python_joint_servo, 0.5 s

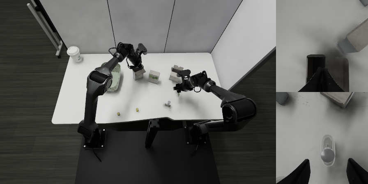R joints 17 78 -40 -8 34 11, 268 -242 118, 36 6 -93, 15 -99 0, 48. L joints -26 126 -111 -15 59 39, 443 18 151, 20 -37 -91, -88 -48 0, 0. Camera -197 49 934, 48 -1 -88, -3 -100 -1
right.servo_j([0.295, 1.364, -0.704, -0.143, 0.599, 0.189])
right.gripper.move(0.048)
left.servo_j([-0.451, 2.190, -1.935, -0.265, 1.026, 0.683])
left.gripper.move(0.000)

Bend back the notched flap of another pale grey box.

right.servo_j([0.283, 1.575, -0.614, -0.256, 0.300, 0.281])
right.gripper.move(0.042)
left.servo_j([-0.447, 2.241, -1.848, -0.292, 0.895, 0.721])
